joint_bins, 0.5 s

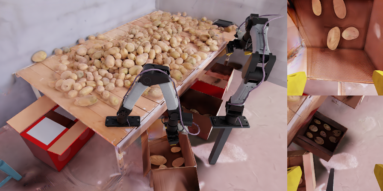R joints -14 77 97 -84 -5 -12, 269 -360 750, 44 -2 -90, -1 -100 2, 94. L joints -99 118 48 -20 -4 -15, -31 28 358, 6 -1 -100, -99 -11 -6, 82. Camera -747 198 1325, 75 -1 -66, -1 -100 0

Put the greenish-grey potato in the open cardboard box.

128 128 128 128 128 128 255 164 71 154 39 104 155 221
